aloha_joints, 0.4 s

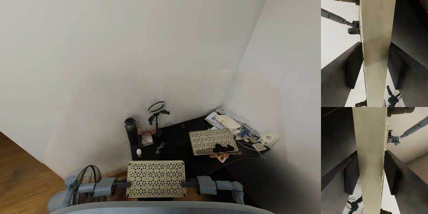R joints 94 -96 -58 -66 63 105 111, 290 -140 94, 11 98 -18, -62 21 76, 35. L joints -80 -100 67 -92 -72 102 -127, 287 211 95, 16 -97 -17, 61 24 -75, 34. Base. Camera 22 0 875, 82 1 -57, 0 -100 -1
[-1.404, -1.745, 1.162, -1.604, -1.255, 1.780, -2.208, 0.39, 1.632, -1.678, -1.017, -1.143, 1.107, 1.832, 1.942, 0.39, 0.000, 0.000, 0.000]

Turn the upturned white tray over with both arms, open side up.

[-1.411, -1.702, 1.189, -1.532, -1.411, 1.789, -1.789, 0.34, 1.761, -1.600, -1.066, -0.943, 1.193, 1.921, 1.518, 0.35, 0.000, 0.000, 0.001]
